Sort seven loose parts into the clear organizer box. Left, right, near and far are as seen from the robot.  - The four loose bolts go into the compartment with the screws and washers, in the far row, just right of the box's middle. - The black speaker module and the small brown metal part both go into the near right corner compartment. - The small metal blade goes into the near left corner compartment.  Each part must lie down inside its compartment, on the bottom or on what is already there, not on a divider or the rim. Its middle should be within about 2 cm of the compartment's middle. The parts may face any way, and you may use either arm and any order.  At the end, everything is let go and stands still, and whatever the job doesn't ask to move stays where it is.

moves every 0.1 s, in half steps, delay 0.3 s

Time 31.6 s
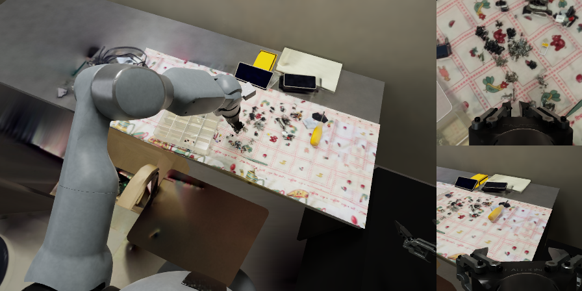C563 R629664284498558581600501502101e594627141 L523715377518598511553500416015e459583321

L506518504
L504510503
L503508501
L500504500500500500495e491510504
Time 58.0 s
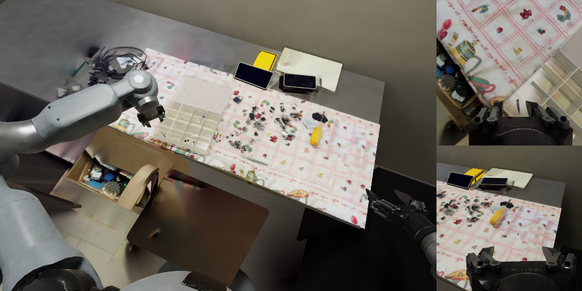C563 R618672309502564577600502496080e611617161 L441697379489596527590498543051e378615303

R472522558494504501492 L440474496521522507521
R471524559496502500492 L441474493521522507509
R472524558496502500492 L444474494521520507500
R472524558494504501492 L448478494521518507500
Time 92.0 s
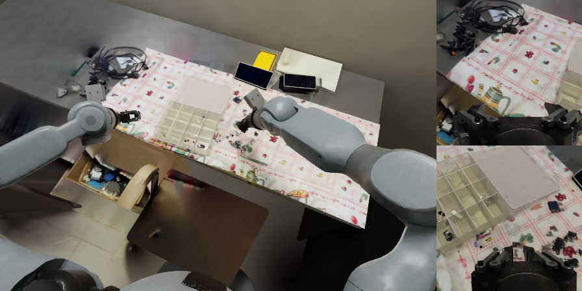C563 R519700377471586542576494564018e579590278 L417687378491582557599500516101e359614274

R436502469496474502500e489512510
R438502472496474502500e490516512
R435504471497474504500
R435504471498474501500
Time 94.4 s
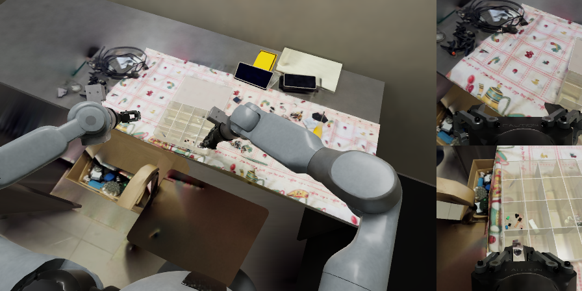C563 R487713363453586519538500592018e572608285 L417687378491582557599500516101e359614274

R502504499
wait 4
R500500500500498500514
R500500500500498500505
R500484500
R499470498
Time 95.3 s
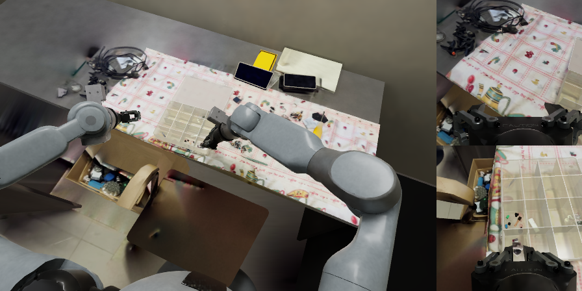C563 R487713363453586519538500593022e572608285 L417687378491582557599500516101e359614274

R500448500
R501438497e519472489
R505434491501500502540e525468483
R508438480501500502540
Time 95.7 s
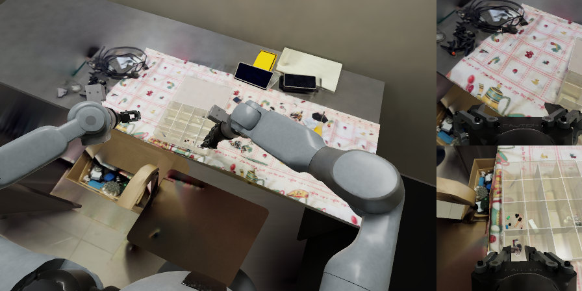C563 R488709363453586519537500593024e573605284 L417687378491582557599500516101e359614274

R513442472500500500540
R517446465502500499540
R517452465503498501536
R516458464501498502523
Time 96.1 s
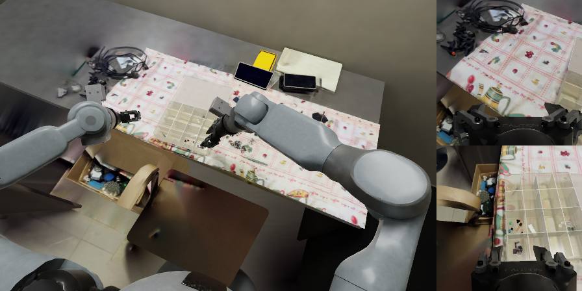C563 R490697360453586519538501593065e578598280 L417687378491582557599500516101e359614274

R507474477500500500509e508464485
R500488491e496474495
hold
hold
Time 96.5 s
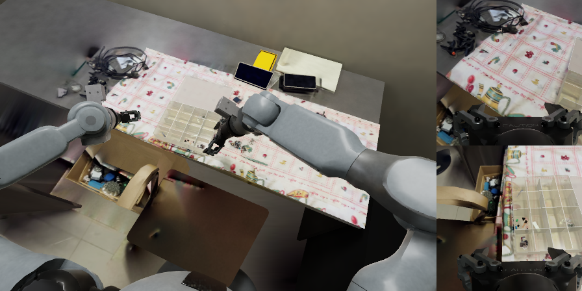C563 R493689354452586519538501592101e583593276 L417687378491582557599500516101e359614274

hold
hold
hold
hold
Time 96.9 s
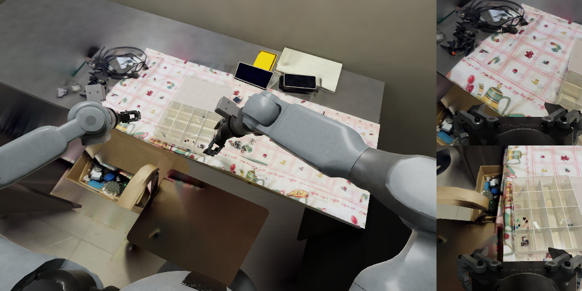C563 R493689354453586519538500593101e583590275 L417687378491582557599500516101e359614274

hold
hold
hold
hold
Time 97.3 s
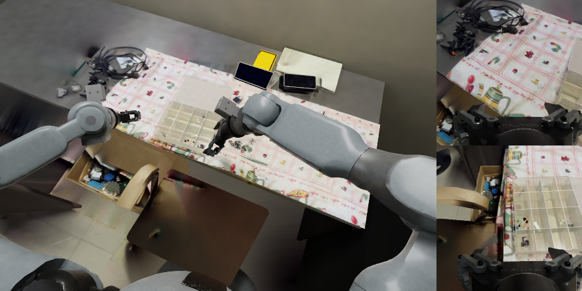C563 R493689354453586520538500593101e583590275 L417687378491582557599500516101e359614274

hold
hold
hold
hold
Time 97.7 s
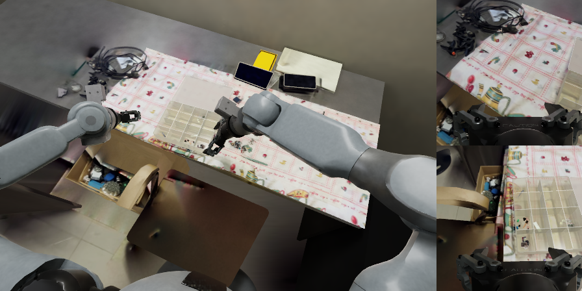C563 R493689354453586520538500593101e583590275 L417687378491582557599500516101e359614274

hold
hold
hold
hold
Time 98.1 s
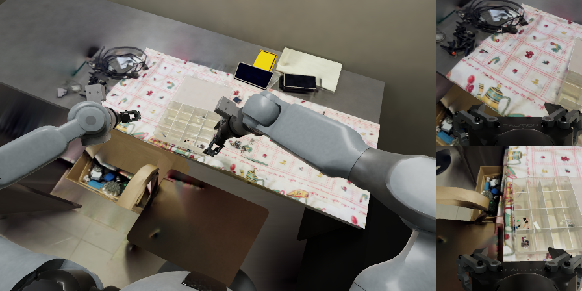C563 R493689354453586520538500593101e583590275 L417687378491582557599500516101e359614274

done
